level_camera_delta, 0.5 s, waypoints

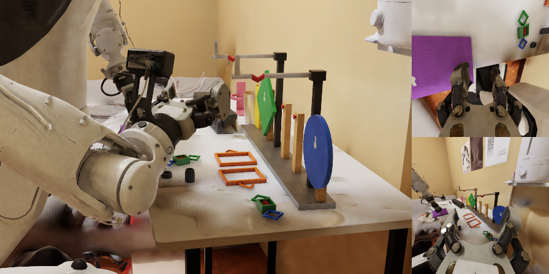R -8 169 824, 46 -37 81, 87 -1 -50, 100. L -182 382 1384, 39 87 -31, 14 -39 -91, 45. Camera 445, 0 29 96, 100 0 0

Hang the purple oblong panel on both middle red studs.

R500500500500500500501 L456493490478436490499
